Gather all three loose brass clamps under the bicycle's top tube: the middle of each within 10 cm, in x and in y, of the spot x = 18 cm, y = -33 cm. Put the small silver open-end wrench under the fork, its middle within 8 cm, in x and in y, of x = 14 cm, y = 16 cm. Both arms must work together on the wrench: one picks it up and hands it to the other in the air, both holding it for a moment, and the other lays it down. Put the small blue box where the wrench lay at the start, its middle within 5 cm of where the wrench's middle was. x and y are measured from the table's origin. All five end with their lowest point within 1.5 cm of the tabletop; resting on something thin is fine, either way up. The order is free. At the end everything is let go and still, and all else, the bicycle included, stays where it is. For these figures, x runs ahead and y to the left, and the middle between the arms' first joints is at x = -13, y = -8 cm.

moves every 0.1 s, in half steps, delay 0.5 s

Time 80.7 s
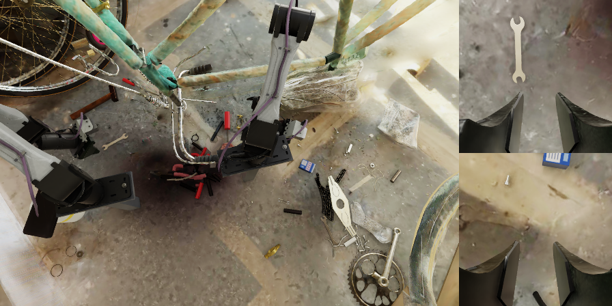C573 R553728329562573470461496408040 L374723324551580532556498417039

R500480375468552495500
R496478374468552497500
R492478377468550499500
R486476379467550501500
R480476378467548503500
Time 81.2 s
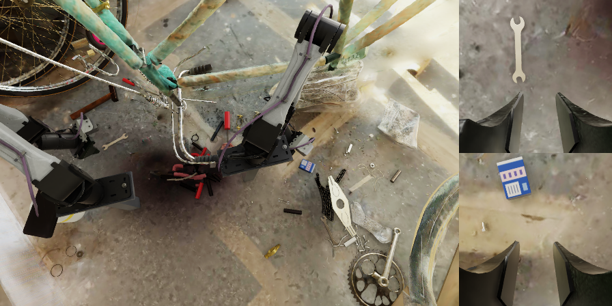C573 R560728317550570448429498430040 L374723324551580532556498417039

R471476379467548505500
R465474378467548505500
R459474379469546507500
R455472380468546509500
R453474382470546512500
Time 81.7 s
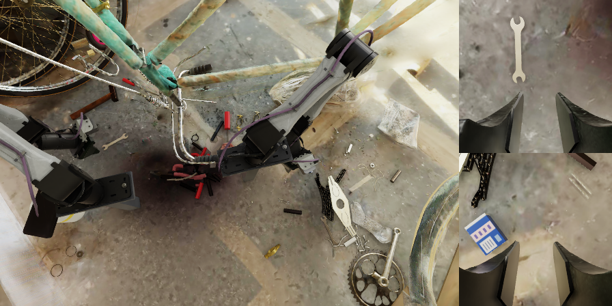C573 R563729300528566430408499462040 L374723324551580532556498417039

R454474386470544512500
R458476417475526517500
R453476422477522519500
R451476420477524519500
R456478429479522519500
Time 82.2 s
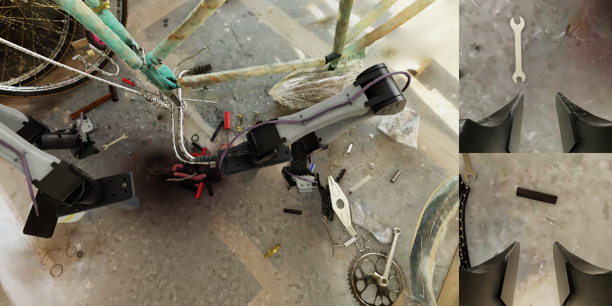C573 R562729281501560420400501500040 L374723324551580532556498417039

R453478422479526519500
R451478420479526519500
R452478430481522521500
R444478425483526522500
R442480425482528524500
